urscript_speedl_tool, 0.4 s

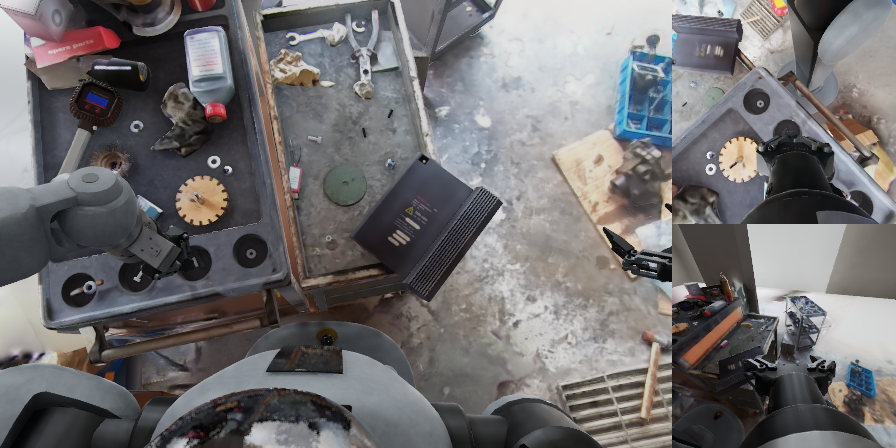R 447 688 191, -27 57 77, 94 -2 35, 102. L -264 867 141, 15 98 -9, -53 1 -85, 0. Camera 868, 0 97 25, 100 0 0

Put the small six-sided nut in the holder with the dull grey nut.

speedl(in_tool([0.000, 0.000, 0.000, 0.00, 0.00, 0.00]), a=5) # right
rq_move(0) # right
speedl(in_tool([0.007, -0.006, -0.065, 0.01, -0.01, 0.01]), a=5) # left
rq_move(255) # left
